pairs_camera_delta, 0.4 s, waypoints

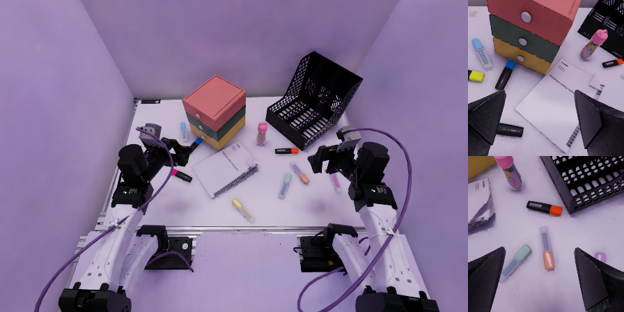R 304 -3 751, -30 -54 79, 95 -20 23, 82. L -192 -33 747, 38 -68 63, 90 13 -41, 82. Camera 854, -2 -52 -85

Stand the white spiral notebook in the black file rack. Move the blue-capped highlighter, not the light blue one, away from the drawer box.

R: position x=-30 y=-4 z=+19 rotation rx=-6.9 ry=-5.6 rz=+19.0 | L: position x=-8 y=-8 z=+63 rotation rx=-2.8 ry=-7.1 rz=+16.0 grip=-9
